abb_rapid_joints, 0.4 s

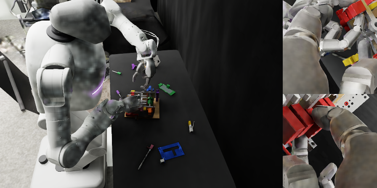R joints 8 -42 41 117 -121 -10 -29, 304 17 115, 13 71 -69, -98 21 4, 16, tips -43 -83 195, -42 -107 196, -24 -78 97, -5 -82 91, 16 -87 80. L joints 85 -44 -6 93 -71 38 1, 345 74 191, -66 -20 -72, 73 -42 -55, 47, tips -50 67 199, -48 123 199, -25 77 99, -5 79 94, 14 83 85. Camera 259 -829 1058, 8 68 -73, 99 -12 0
T_ROB_R: MoveAbsJ [8.5,-42.4,40.8,117.1,-120.6,-9.9,-29.4], vmax, fine, tool0;
T_ROB_R: g_MoveTo 16.0;
T_ROB_R: Set_thumb [-42.6,-82.5,194.6];
T_ROB_R: Set_index [-41.6,-106.5,195.7];
T_ROB_R: Set_middle [-24.3,-77.8,96.6];
T_ROB_R: Set_ring [-4.5,-81.7,91.4];
T_ROB_R: Set_little [16.2,-87.3,80.5];
T_ROB_L: MoveAbsJ [84.6,-44.0,-6.4,92.5,-70.9,37.5,1.4], vmax, fine, tool0;
T_ROB_L: g_MoveTo 46.9;
T_ROB_L: Set_thumb [-49.6,67.1,198.8];
T_ROB_L: Set_index [-47.7,123.0,198.8];
T_ROB_L: Set_middle [-25.3,76.8,99.4];
T_ROB_L: Set_ring [-5.3,79.2,94.0];
T_ROB_L: Set_little [13.7,82.8,84.6];

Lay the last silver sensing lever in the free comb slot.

T_ROB_R: MoveAbsJ [5.7,-40.3,44.0,116.5,-122.3,-7.9,-27.7], vmax, fine, tool0;
T_ROB_R: g_MoveTo 0.0;
T_ROB_R: Set_thumb [-42.7,-82.4,194.7];
T_ROB_R: Set_index [-41.6,-106.4,195.6];
T_ROB_L: g_MoveTo 49.3;
T_ROB_L: Set_thumb [-49.3,67.9,198.7];
T_ROB_L: Set_index [-47.6,122.6,198.8];
